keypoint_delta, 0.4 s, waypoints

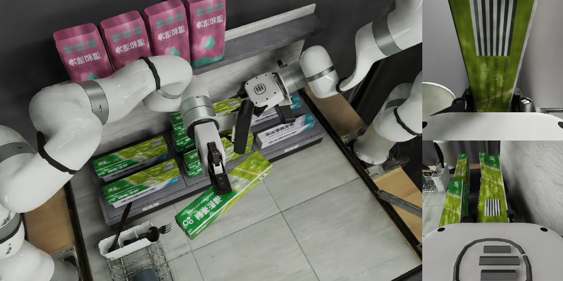R 73 859 634, -88 39 -27, -30 0 96, 35. L 28 660 269, 26 -1 -97, -1 -100 0, 39. Camera 1070, 1 86 51, 100 -1 0

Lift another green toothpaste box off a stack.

R525483478497500507501500491 L500500500500513500500487500
